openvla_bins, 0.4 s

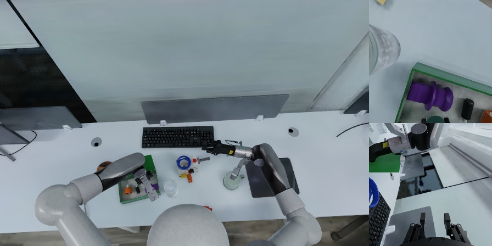R 100 108 1054, -99 -17 2, 10 -67 -74, 32. L -213 312 1224, 3 49 87, -83 50 -26, 31. Camera 1252, -2 -50 -87

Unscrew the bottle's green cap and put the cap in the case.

89 117 141 177 130 111 117 127 128 127 126 128 130 152
